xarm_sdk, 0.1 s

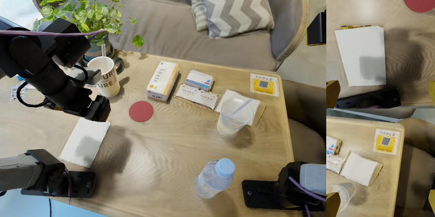R 268 -352 300, 45 1 -89, -1 -100 -2, 94. L 155 225 153, 12 -6 -99, -24 -97 3, 94. Camera -82 0 551, 54 4 -84, 5 -100 -2
right.set_servo_cartesian([267.5, -351.6, 300.3, -179.0, -26.6, -1.3])
right.set_gripper_position(850)
left.set_servo_cartesian([155.3, 224.6, 153.4, 178.0, -7.3, -13.7])
left.set_gripper_position(843)

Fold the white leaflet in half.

right.set_servo_cartesian([267.6, -351.6, 300.4, -179.0, -26.7, -1.3])
left.set_servo_cartesian([147.5, 227.1, 153.7, 178.0, -5.3, -14.1])
left.set_gripper_position(849)
